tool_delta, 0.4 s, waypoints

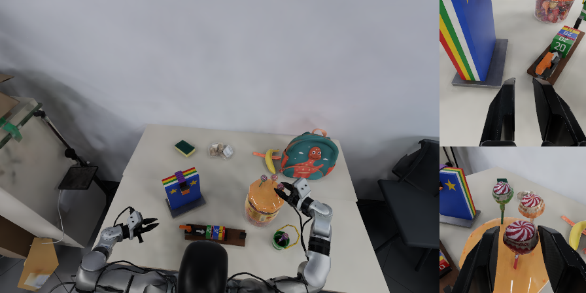R 247 744 428, -62 27 73, 77 1 64, 33. L -238 903 349, 82 36 45, 49 -3 -87, 15. Camera 1030, 2 77 64, 100 -3 0

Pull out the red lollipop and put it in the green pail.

R500500500500500500491 L500500500500500500501
